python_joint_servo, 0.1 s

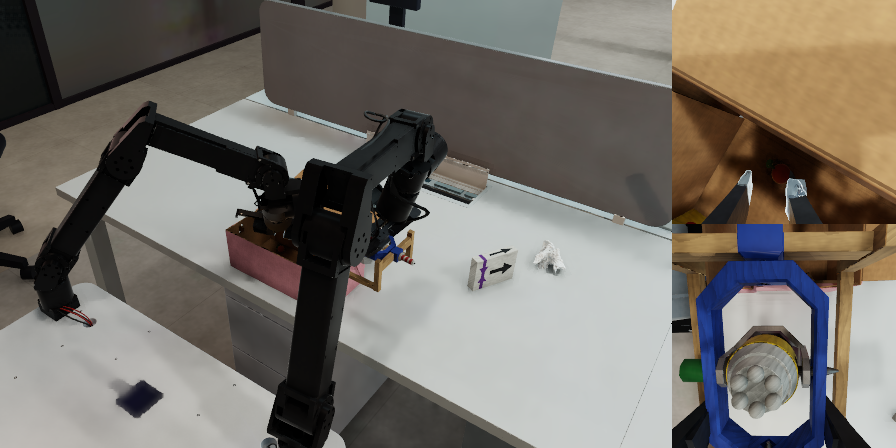R joints 6 106 102 -83 -17 -82, 344 -215 175, 0 30 -96, 100 -2 0, 60. L joints -45 129 101 -58 -37 -69, 389 61 59, 45 38 -81, 46 -87 -15, 21. Camera -411 -663 833, 67 48 -57, 58 -81 0
right.servo_j([0.102, 1.846, 1.774, -1.443, -0.296, -1.439])
right.gripper.move(0.060)
left.servo_j([-0.781, 2.255, 1.770, -1.018, -0.641, -1.199])
left.gripper.move(0.021)

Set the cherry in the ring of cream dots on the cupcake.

right.gripper.move(0.048)
left.servo_j([-0.782, 2.257, 1.769, -1.019, -0.647, -1.200])
left.gripper.move(0.022)
